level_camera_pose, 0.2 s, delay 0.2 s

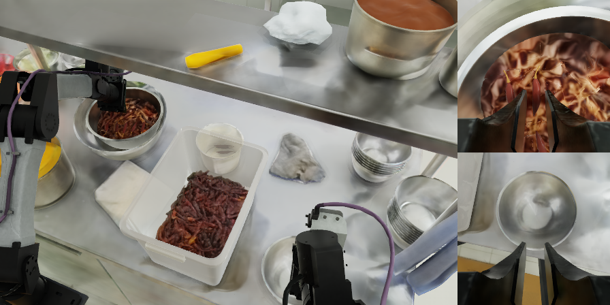R 149 665 245, 11 68 72, 99 0 -16, 21. L -349 795 821, 8 76 65, 99 0 -12, 22. Camera 872, 0 78 63, 100 0 0
R537666311511568572599500484021 L413699455508576565599500488022

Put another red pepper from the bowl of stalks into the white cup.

R537666311511569572599500484022 L413699455508576565599500489006
